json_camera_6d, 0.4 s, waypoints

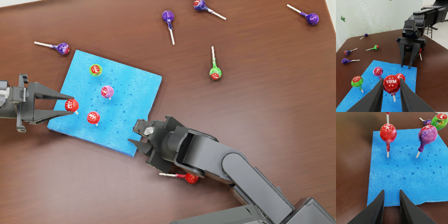R -66 49 1043, -76 -18 62, 39 -90 21, 23. L -192 -13 968, 97 4 22, -1 99 -15, 24. Camera 1055, 0 -24 -97
{"right": {"position": [-0.066, 0.049, 1.043], "rotation": [-0.520, -0.403, -0.754, 0.388, -0.897, 0.212], "gripper": 0.023}, "left": {"position": [-0.192, -0.013, 0.968], "rotation": [0.226, -0.142, -0.964, -0.006, 0.989, -0.148], "gripper": 0.024}}

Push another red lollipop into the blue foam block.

{"right": {"position": [-0.066, 0.049, 1.043], "rotation": [-0.520, -0.403, -0.753, 0.388, -0.897, 0.212], "gripper": 0.024}, "left": {"position": [-0.194, -0.012, 0.980], "rotation": [0.230, -0.150, -0.961, 0.004, 0.988, -0.153], "gripper": 0.000}}
